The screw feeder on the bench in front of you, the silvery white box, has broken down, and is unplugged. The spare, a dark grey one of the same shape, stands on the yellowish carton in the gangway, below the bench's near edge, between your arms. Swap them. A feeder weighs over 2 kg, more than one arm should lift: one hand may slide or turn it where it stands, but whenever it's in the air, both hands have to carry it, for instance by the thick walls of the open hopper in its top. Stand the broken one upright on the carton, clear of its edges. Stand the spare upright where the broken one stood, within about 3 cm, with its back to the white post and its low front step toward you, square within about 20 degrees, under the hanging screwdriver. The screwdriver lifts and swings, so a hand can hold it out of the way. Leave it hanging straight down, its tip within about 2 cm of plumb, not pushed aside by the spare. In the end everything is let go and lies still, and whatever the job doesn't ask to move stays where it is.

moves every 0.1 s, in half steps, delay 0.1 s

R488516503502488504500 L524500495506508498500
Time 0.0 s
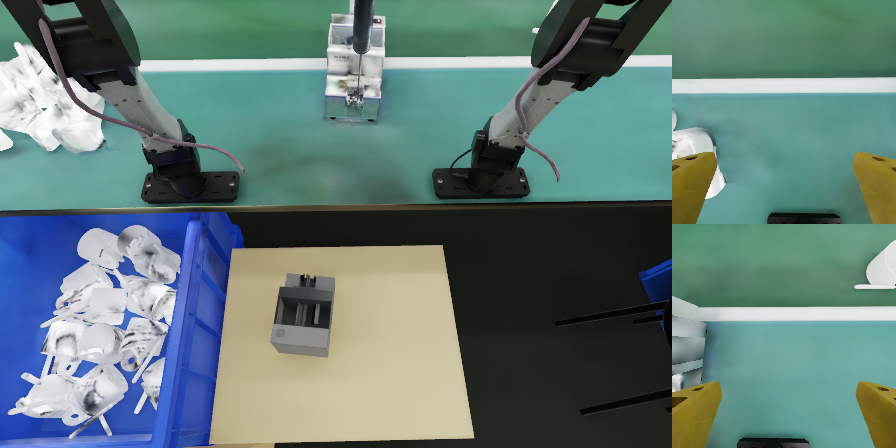C562 R587597432498587549600501503094 L409598429497590544600502503094

R476530505504476508500 L550502491512516493500
R454550508509456514491 L591498483525528489492
R436558507515440519491 L621492476535538482492
R422570504519426525489 L646492465541546476490
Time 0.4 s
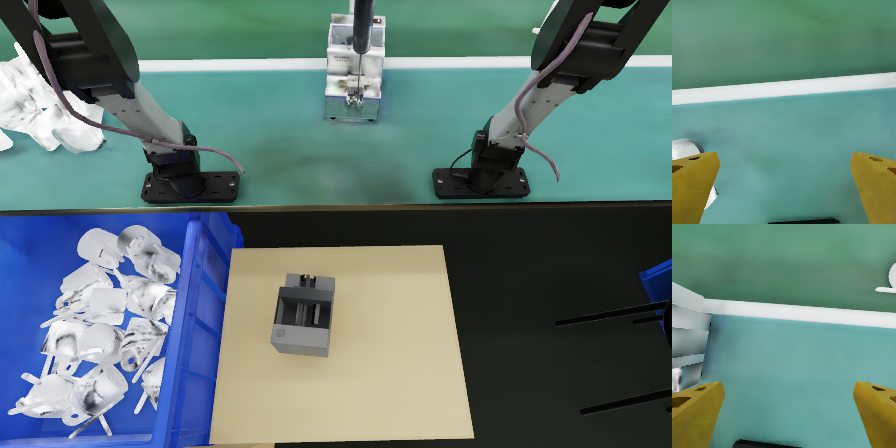C562 R582607434485587547598506520086 L420600428506585553599500489087

R414578502523418529493 L660496460541552470493
R408582501528414531489 L666500454538558466490
R406580499532414532492 L666504450536560464493
R404578495534414534491 L663506446536560464491
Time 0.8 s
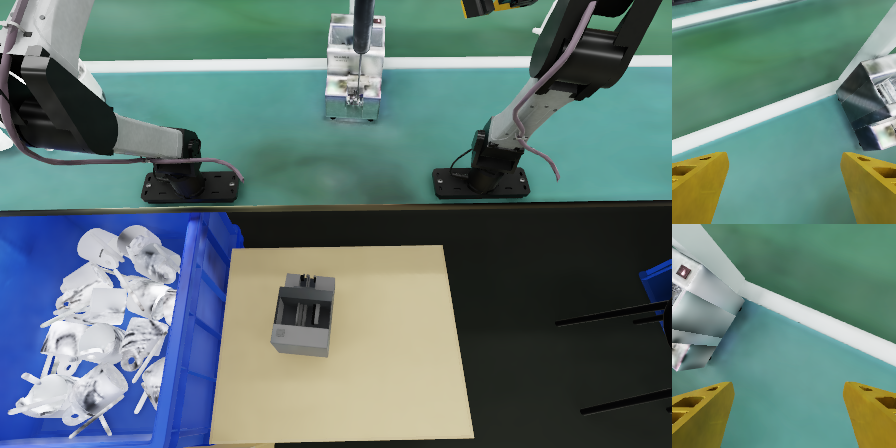C562 R571625435456579542581515556073 L447600423537564567589494456074

R404582495534414536494 L659508440534560464494
R401590491536414538500 L653510434532560466500
R397590485540414540500 L649512432530558468500
R401582479540420540500 L635512431529554473500
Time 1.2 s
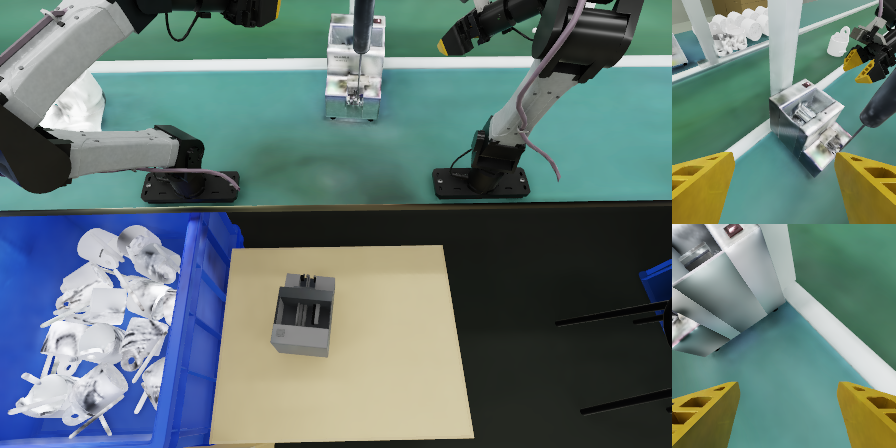C562 R557644435429565527548517586068 L475599413573535559565495424069

R407574479542426540500 L621518434527548477500
R425554482540442536500 L593514447521534481500
R439538483536454532500 L572518458515526487500
R461510490527470525500 L537514480508512496500
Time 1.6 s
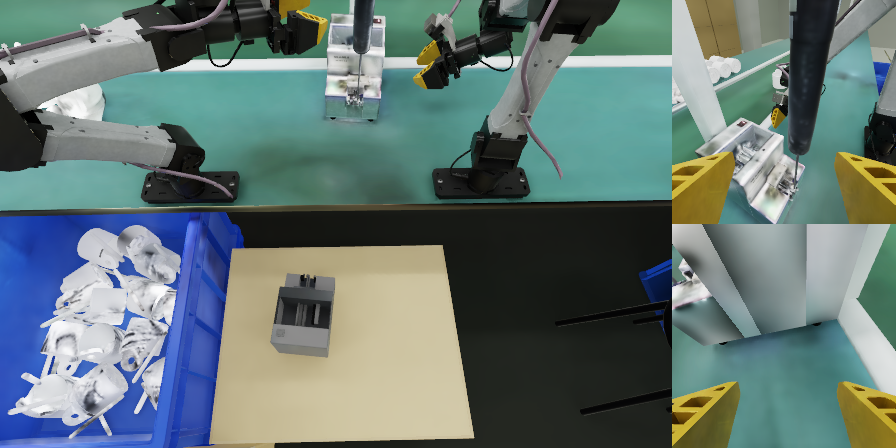C562 R545658433414550509516508598068 L494601404590515542542500409069

R476494497519482517500 L514508493
R486486501513492511500
R488486503508496510500 L500494500
R490488503504498508500 L500494500
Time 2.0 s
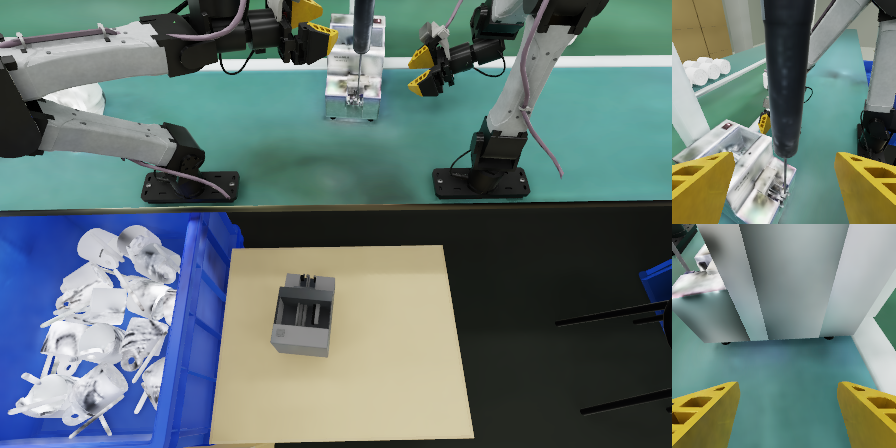C562 R543659432411546507509503600068 L497603403590517540541499409069

R492490502504498508500 L500494500
R494492500502498506500 L500496500
R496494500
hold
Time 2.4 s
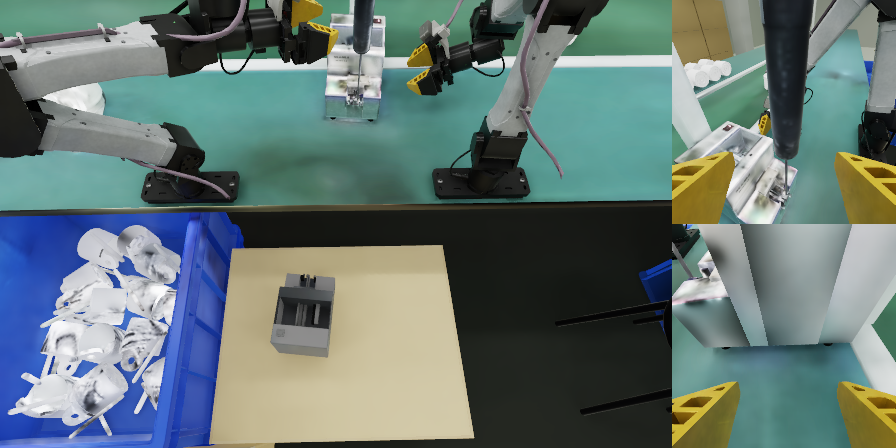C562 R542657432410543507508501600068 L497603403590516540541501409069

hold
hold
hold
R492508502 L518500505
R482514503 L535504512
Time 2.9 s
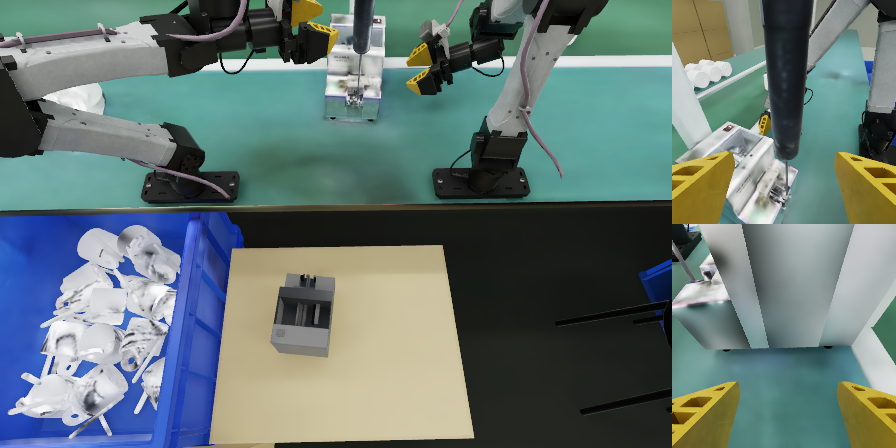C562 R542657433410543507507499600068 L497602403590514540541501409069

R476520497 L553510521498500500495
R474522491488502501500 L562514531496498502495
R476524493486504501500 L562502529
R476524493486506501500 L555484527
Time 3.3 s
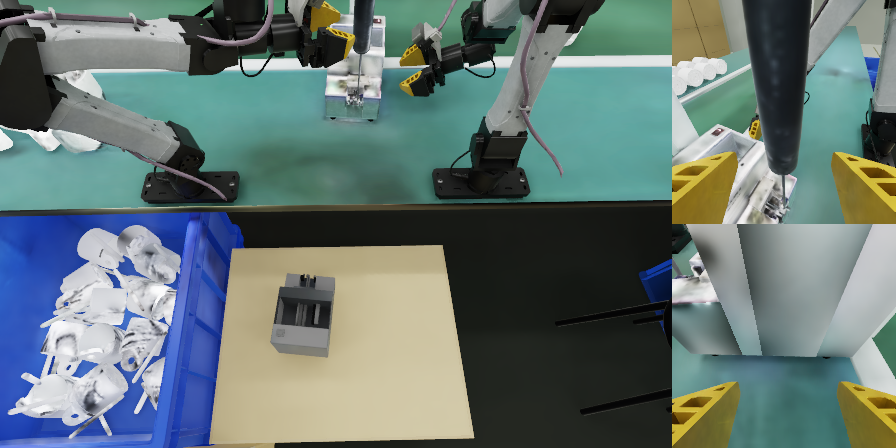C562 R537659434409542507505495600068 L506609406590519539540501408064

R476524493486506499500 L539470522502498494481
R476524493484506499500 L527474517500498494481
R478526495484506497500 L519474513500498494475
R478530495484506497500 L517474511500498494483
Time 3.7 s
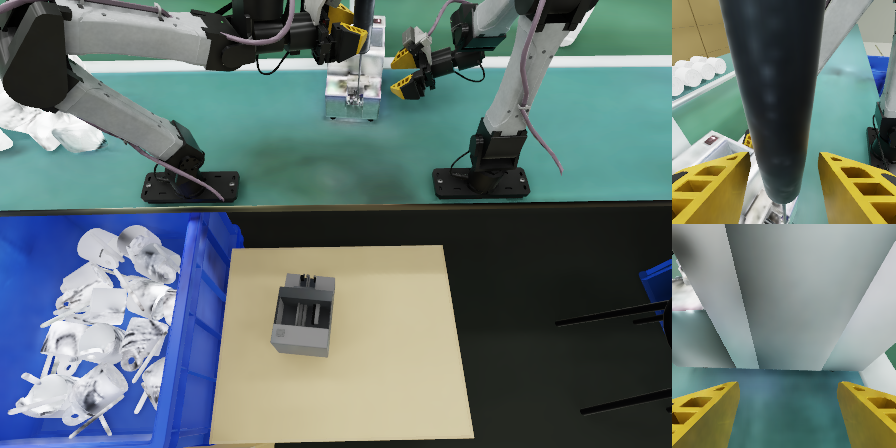C562 R532662434409540507505495600068 L511609408590518540540502408037

R488524495486506495500 L514472509500500494487
R498518494486506495500 L512470505500500494489
R504512498490506495500 L510458505500500494490
R504512500492506494500 L508446506500500494490
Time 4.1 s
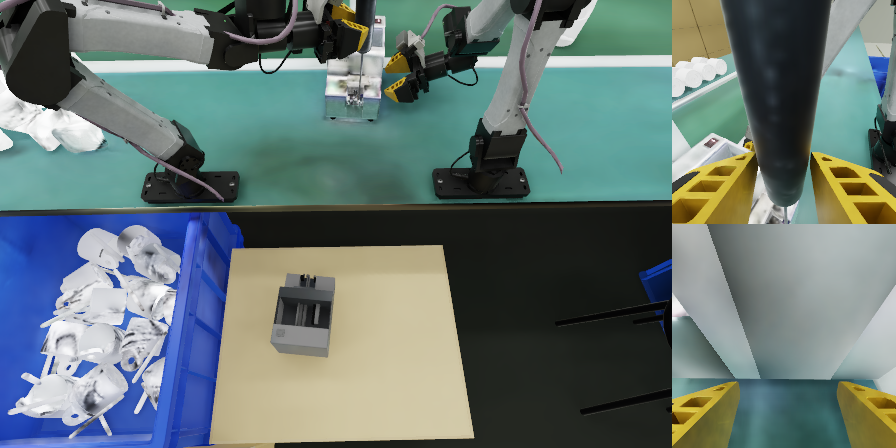C562 R530663433409541506506499600068 L512608409590518540540502409035

R504512500494504494500 L508436506
R504512500494504496500 L506436504
R504510500496502496500 L504444502
R504506498 L502454502
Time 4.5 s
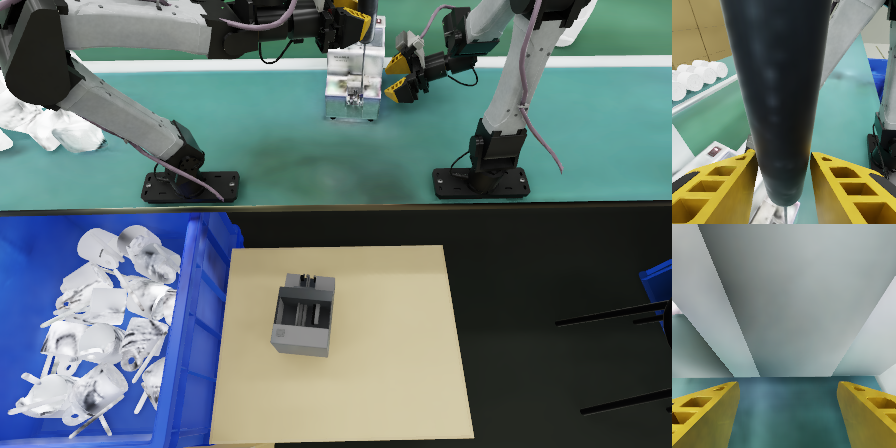C562 R530665433409542506507501600068 L512603409590518540540502409035

L500462500500500494523
L500464500500500494523
L486462495500500494516
L471460487502500494500
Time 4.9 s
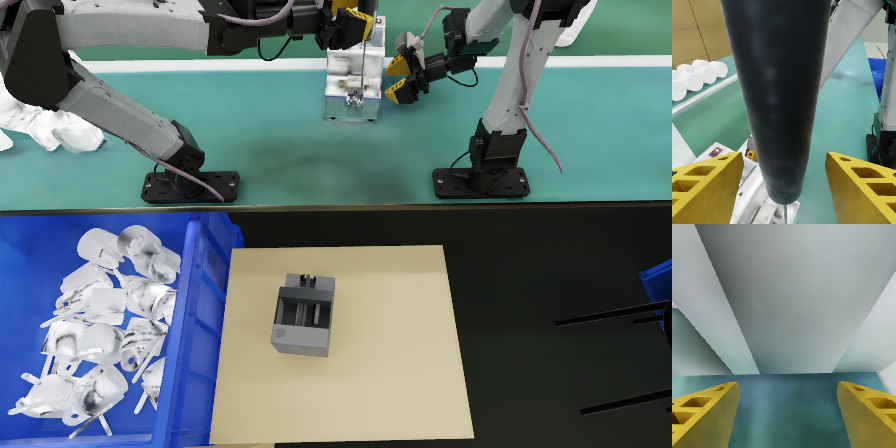C562 R531665433410543506508501600068 L512602409590519540540502409057

L451456480502500492506
L441464475502500494505
L443482477498500498505
L449496483
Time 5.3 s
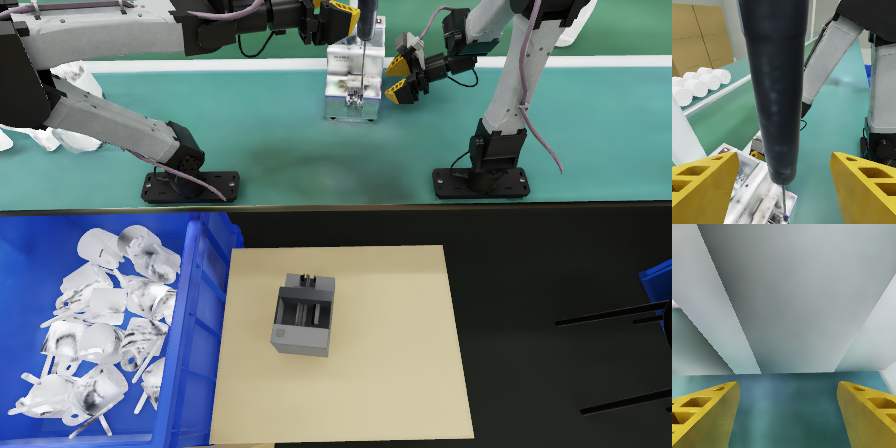C562 R531665433410543506508502600068 L503595404590515541541502409064

L470504492
L486508497
L498512500
L498514502
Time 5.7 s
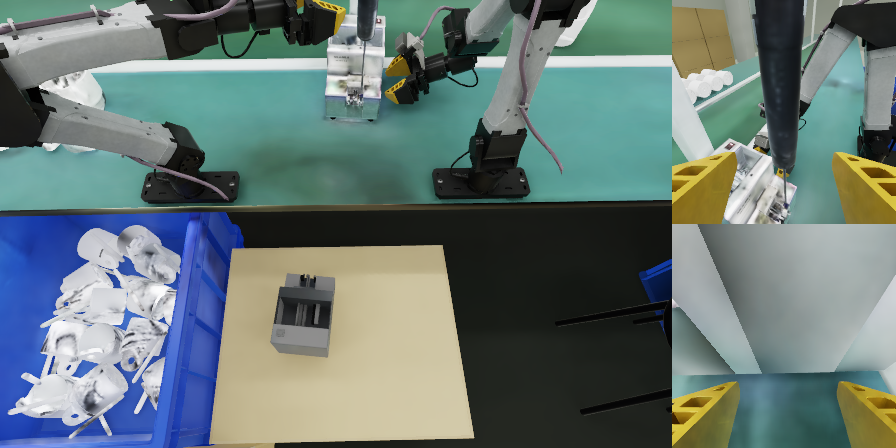C562 R531665433410543506507502600067 L500594403590514541541502409065

L498512502
L498512502
L498508502
L500506500
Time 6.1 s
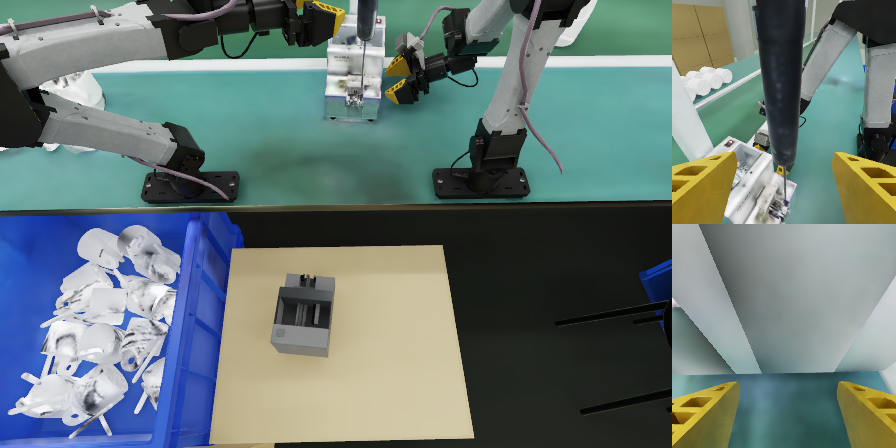C562 R531665433410543506507502600067 L499595403590515540541501409065

hold
hold
hold
R486498501
R472496501
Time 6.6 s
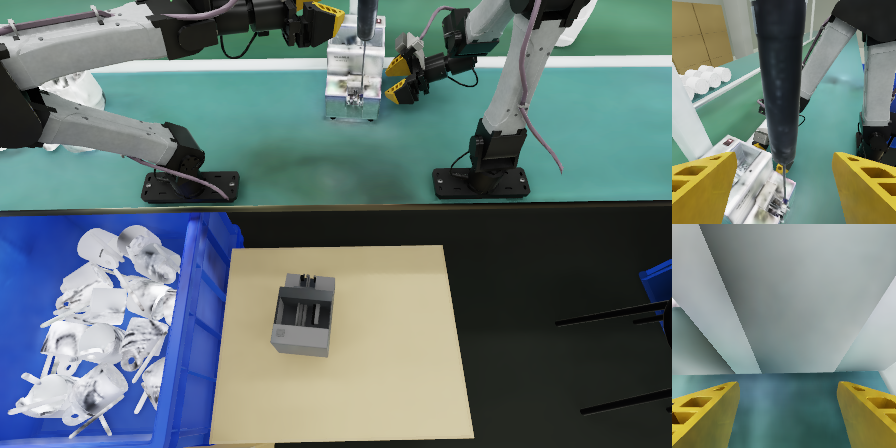C562 R530665433410543506507501600067 L499595403590516540540501409065

R458490498500496506500
R454486492496494506500
R447484489494494508500
R433478485499488510500
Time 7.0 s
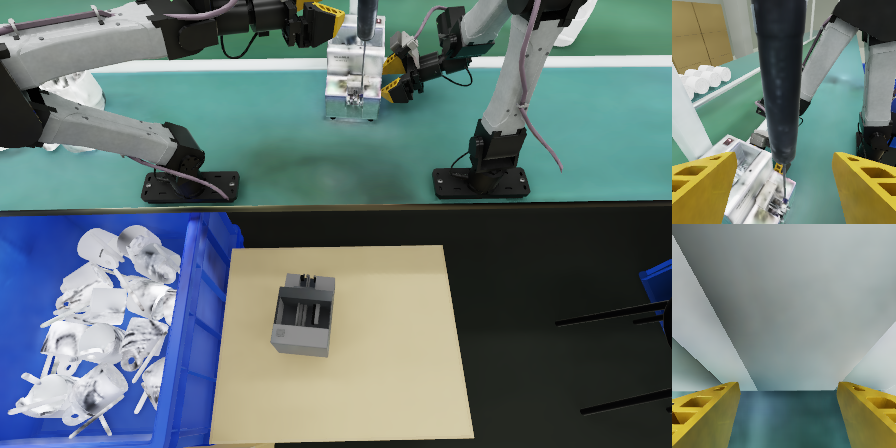C562 R527664434409541507507499600067 L499595403590516540540501409065

R425476486499486510500
R407472491501486512500
R409476487495486510500
R413478484493488510500
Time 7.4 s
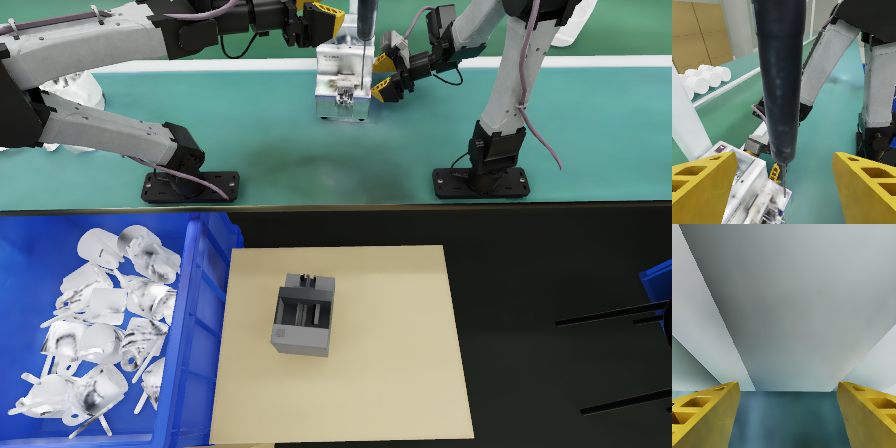C562 R519664434409541507506496600067 L499595403590516540540501409065

R423482488492488508500
R406476493501486510500
R398476499499490510500
R408476497498490508500
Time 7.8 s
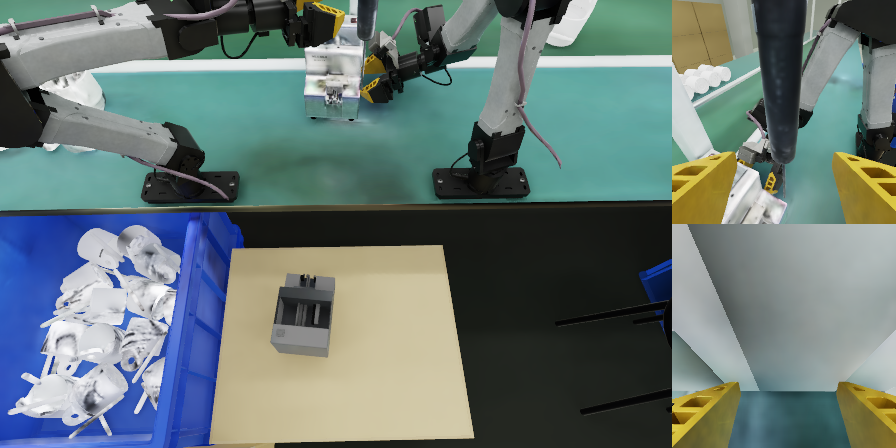C562 R513664433409541506506498600067 L499595403590516540540501409065

R412476496498490508500
R410472499500488508500
R402464503507486512500
R398466509505490512500
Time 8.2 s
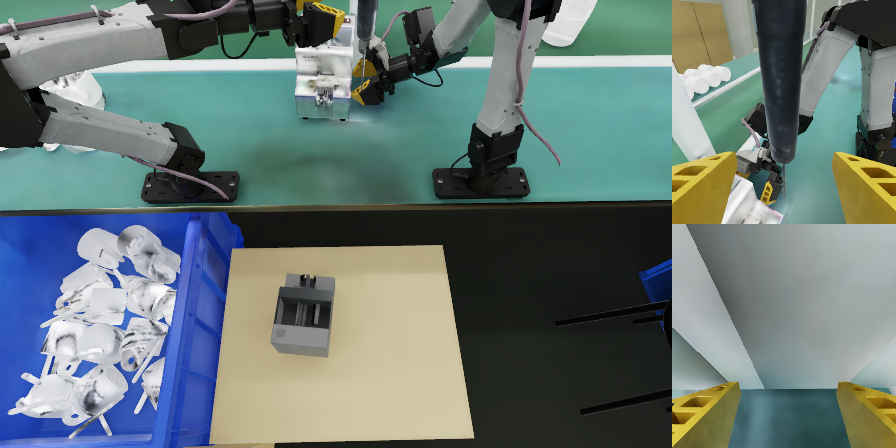C562 R507666432410543504506502600067 L499595403590516540540501409065

R410464507506490510500
R402458505511488513500
R411458513511490513500
R420458510509490512500
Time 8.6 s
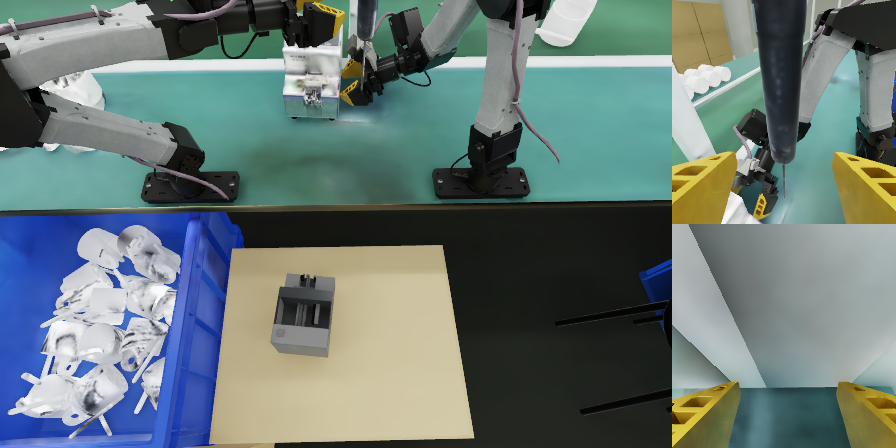C562 R502666432410544504505503600067 L499595403590516540540501409065

R414454506511488513500
R417454514511490513500
R419454512513490513500
R422454510513490513500
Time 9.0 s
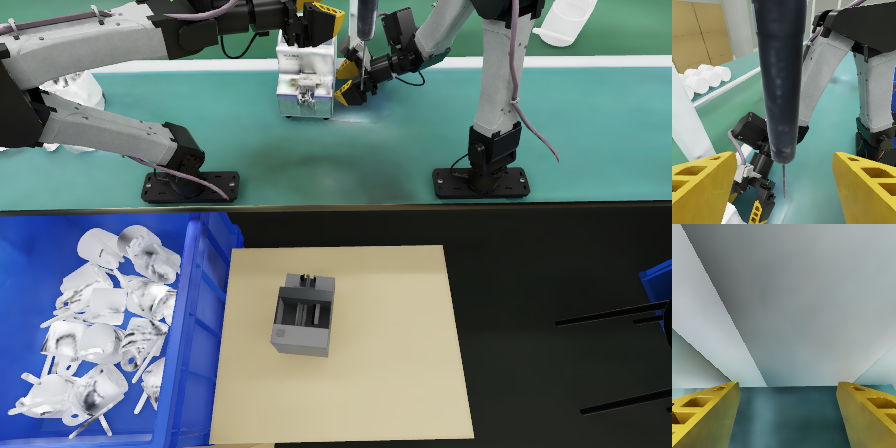C562 R499667432411545503506505600067 L499595403590516540540501409065

R420450508515488515500
R427452514515490515500
R434452511515488515500
R442452509515488515500
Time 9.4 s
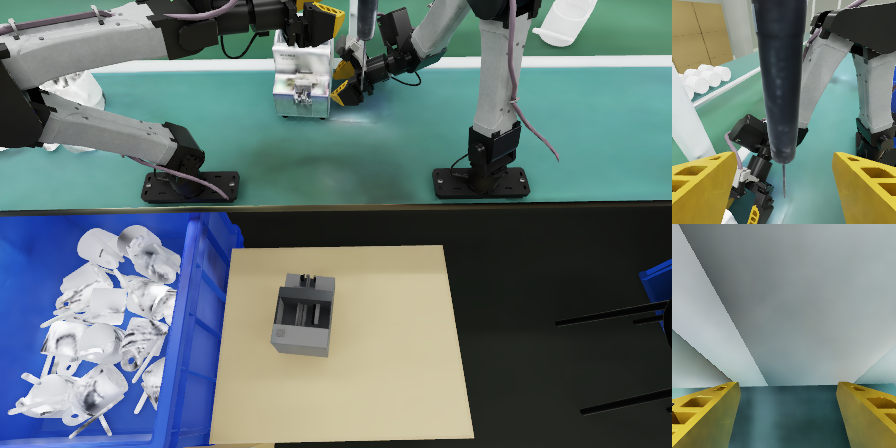C562 R498667432411545503506505600067 L499595403590516540540501409065

R500500500500500500500
hold
R500498500
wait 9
R518488503502500502500 L489508521490494508500
R536478506506502502500 L480516539483488517500
R560466491506500500500 L469506570471478523500
R575458478510500497500 L468482586465474526500
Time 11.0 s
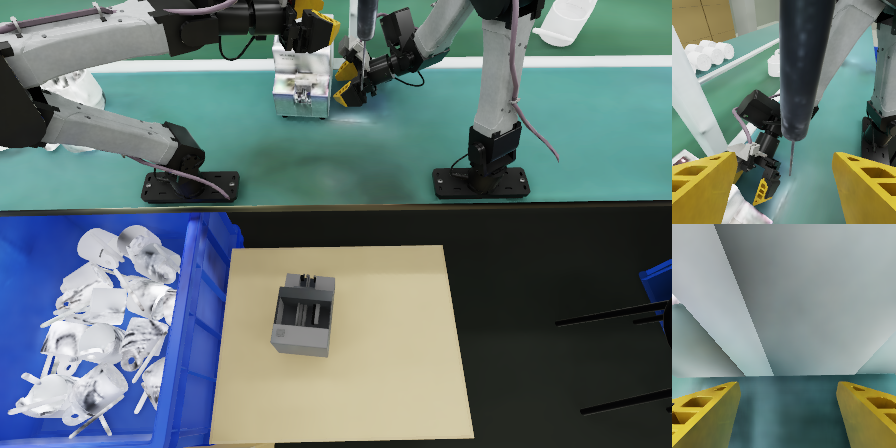C562 R503666431411546502506507600067 L495605409583535543548496412065

R590458449506494498494 L473470599457474528500
R599464429504490496494 L481468609451474528500
R579456406507488488493 L490476619447474525500
R553442395515488481495 L494486624445474521500
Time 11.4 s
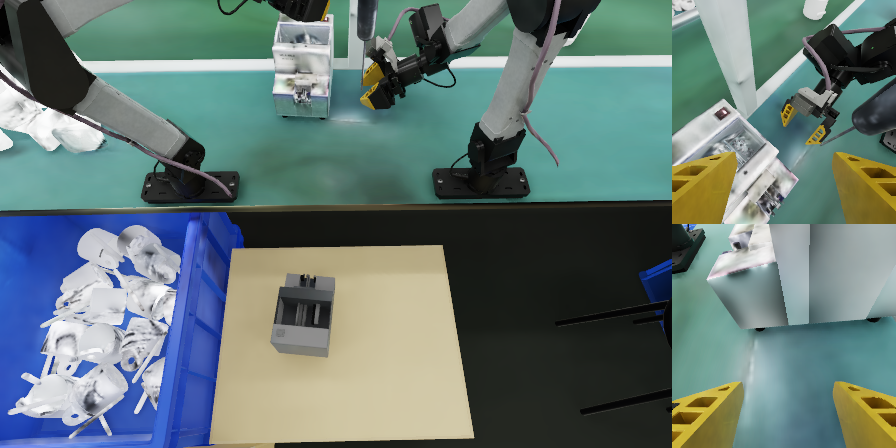C562 R519660417414551497504514599060 L489607425561569539566483427065

R526436389523488471495 L495506630443472517500
R514448387524490457500 L495524636441472515500
R499446396519498449500 L497550634446470509500
R488438417517510445500 L499570632454468504500
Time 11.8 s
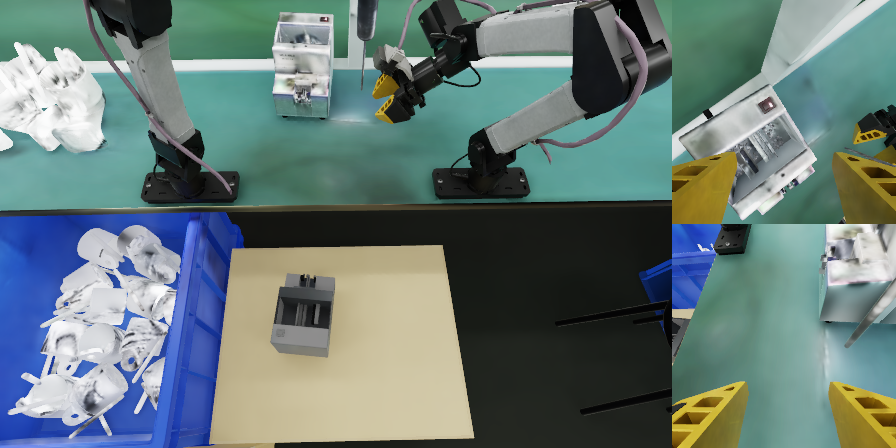C562 R522649391425566488490507599056 L486615447541590516581472449065

R454414458516524453500 L498590614462468500500
R427400486512534463500 L497602604468466500500
R404412499506542470500 L498618580474466499500
R390424502505542474500 L501628566478466501500
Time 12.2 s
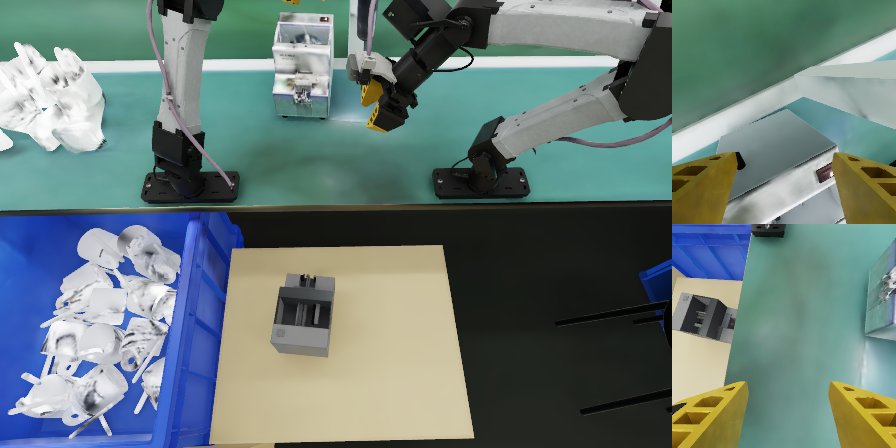C562 R512634379442581490489504599056 L484635463534594503590468471065

R386438506507542480500 L504626532476470507500
R388446510509540484500 L500632500471474514500
R409456515509536490500 L497612480471482516500
R423464516512532493500 L497588472473490517500
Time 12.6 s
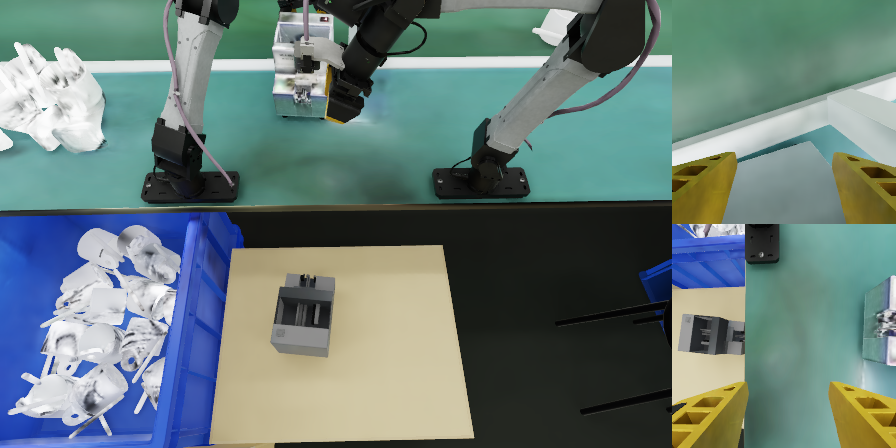C562 R494626375451587496500505600056 L484655466529595494595470488065

R455474518510526495500 L501550480485494511500
R475482519510520499500 L505524490494498506500
R487488521508516502500 L506506500
R489488517508512502500 L504504502
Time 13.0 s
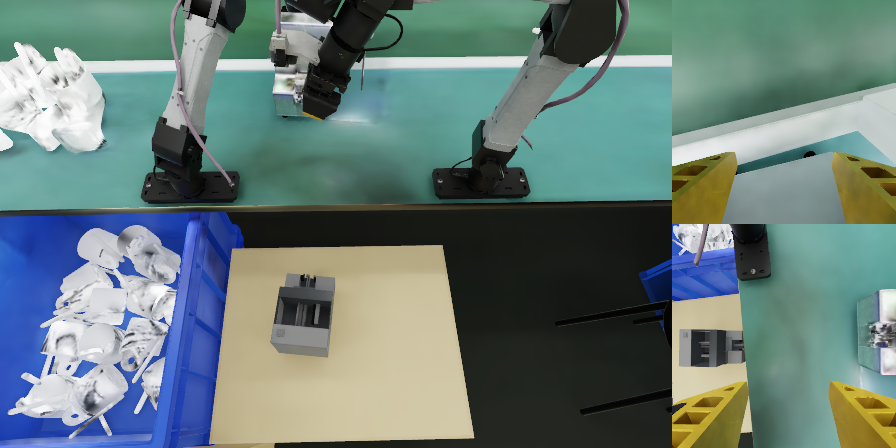C562 R490624376454589501508503600056 L484660463525596488596474492065

R489488515508508502500 L504504502
R489488515506508502500 L506504502
R491492512506506502500 L506504502
R494496508 L504504502
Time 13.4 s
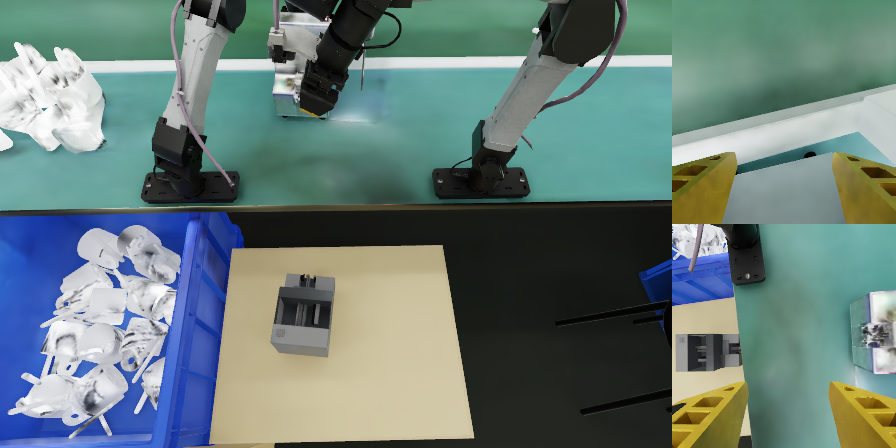C562 R489623377453588504511501599056 L484661463524596488596475493065

R498498504 L502504502
hold
hold
hold
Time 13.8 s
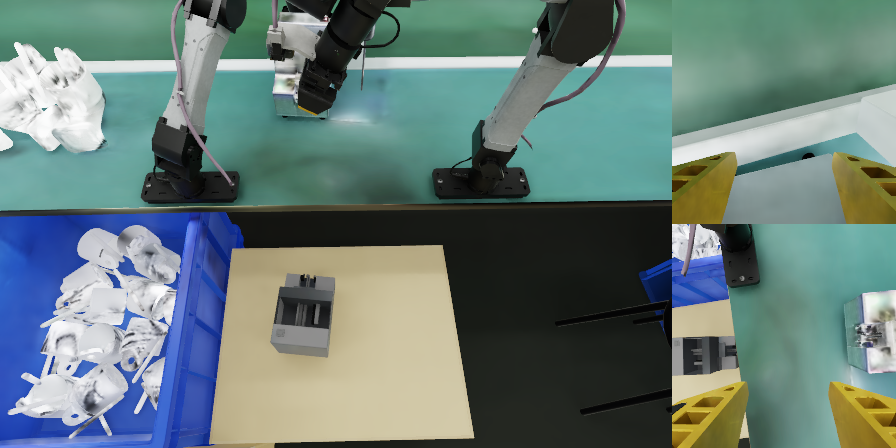C562 R489623378453588506512499599056 L484661463524596488596475492065

hold
hold
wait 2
L499500486
L498500470498500498500
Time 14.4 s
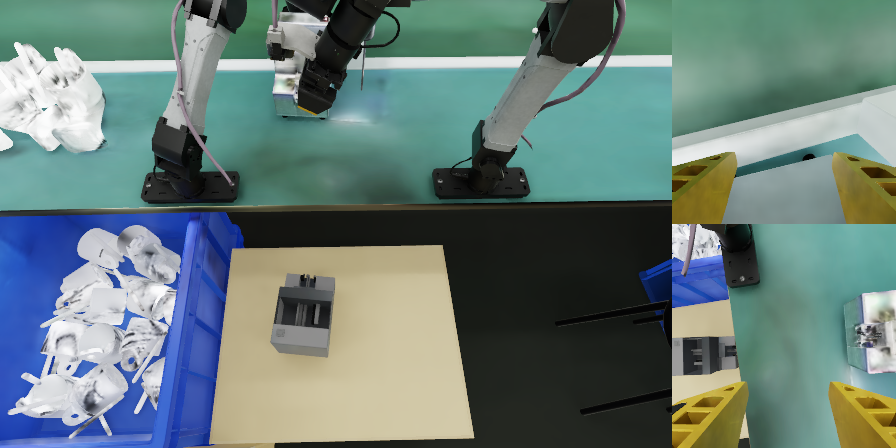C562 R489623378453588506512499599056 L484662463524596488596475492065

L503494450494502498500
L511468447496504494500
L519460435492508492500
L524462417484510493500
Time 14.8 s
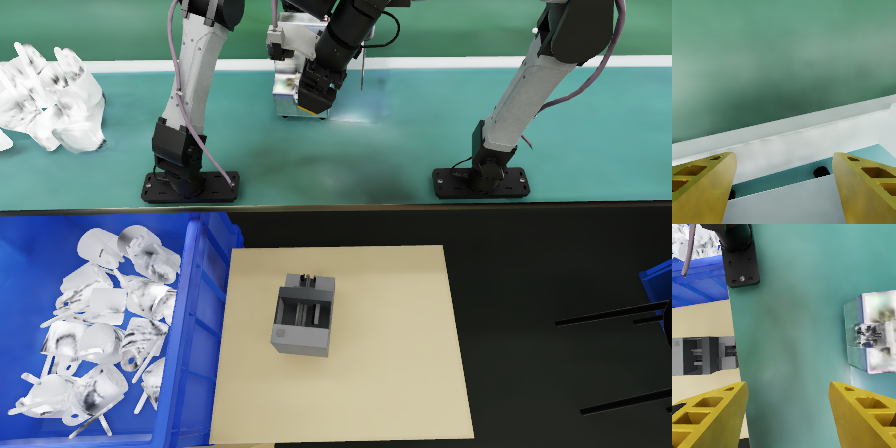C562 R489623378453588506512499599056 L483667461524596489597475495065

L527464401480512493500
L532466390476514491500
L534468388478516491500
L536468384477518489500
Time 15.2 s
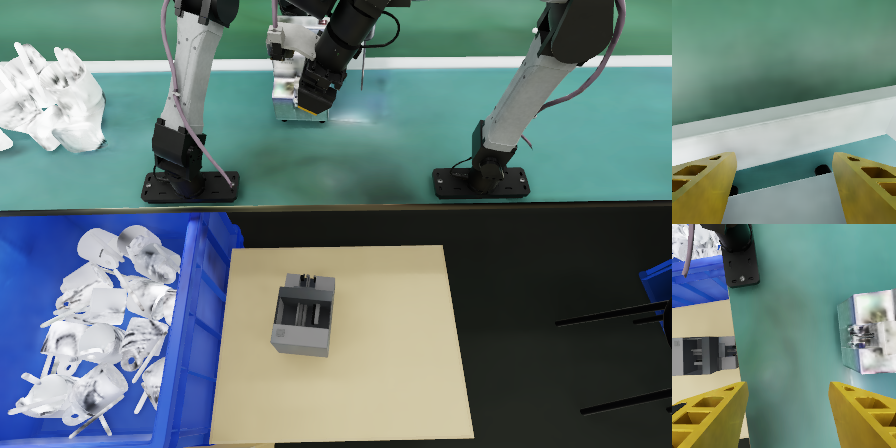C562 R489623378453588506512499599056 L482667458523597488597477497065

L537462358477520489500
L530464350477518489500
L535468358475520489500
L537468356477522489500
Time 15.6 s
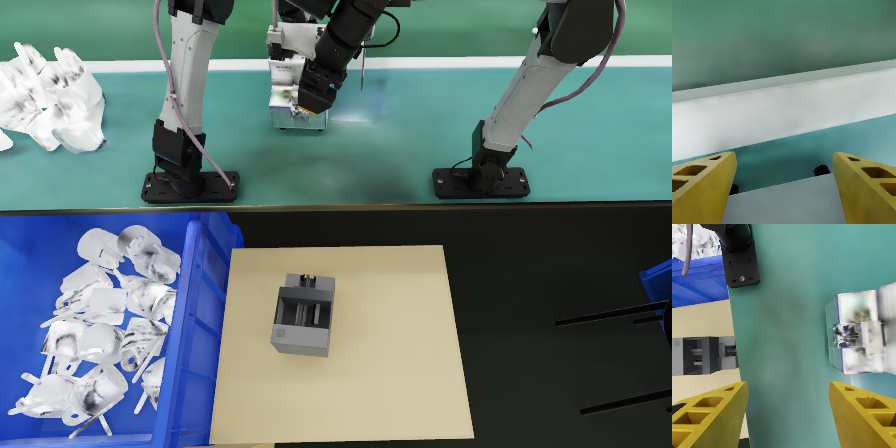C562 R489623378453588506512499599056 L482667451522597487597477496066

L529462354479518489500
L533468360475520489500
L533470362477520487500
L523464359479518487500
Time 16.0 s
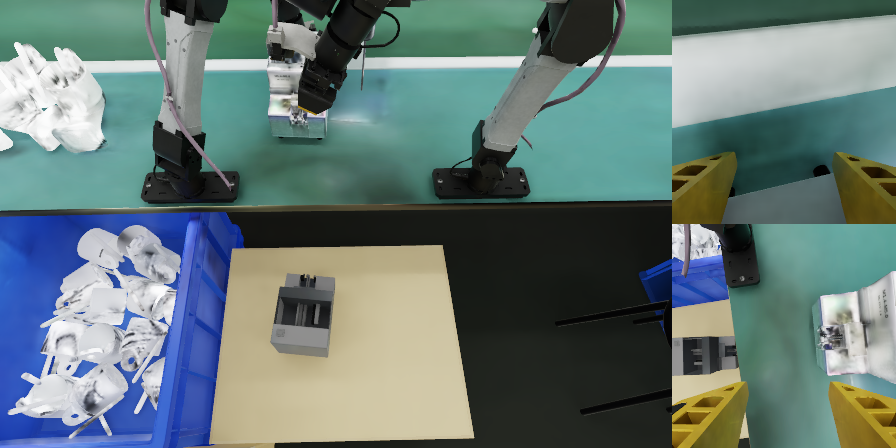C562 R489623378453588506512499599056 L481666443523597488597476496066

L523472361475522489500
L526464350475524487500
L523454353479520487500
L527468360475520487500
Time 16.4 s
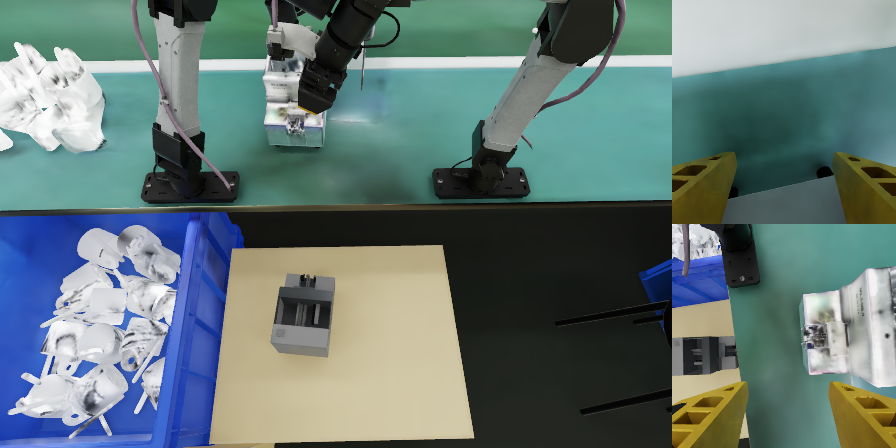C562 R489623378453588506512499599056 L481665434522597486597477494066

L520472381479516487500
L517476399479514489500
L518474383477516489500
L514470379479514489500
